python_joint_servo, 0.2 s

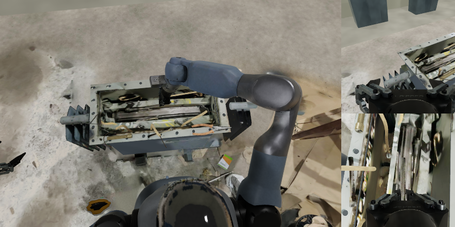R joints -119 -76 79 84 75 -31 -45, 492 38 694, -2 26 -97, 100 8 0, 12. L joints 144 -33 -137 -91 -49 34 80, 300 569 909, 70 -39 -60, -49 -87 0, 103. Camera 85 34 1658, 34 -4 -94, -12 -99 0
right.servo_j([-2.082, -1.329, 1.378, 1.472, 1.308, -0.543, -0.784])
right.gripper.move(0.012)
left.servo_j([2.515, -0.581, -2.398, -1.595, -0.856, 0.590, 1.392])
left.gripper.move(0.103)

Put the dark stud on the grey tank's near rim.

right.servo_j([-2.020, -1.278, 1.339, 1.567, 1.330, -0.527, -0.763])
right.gripper.move(0.000)
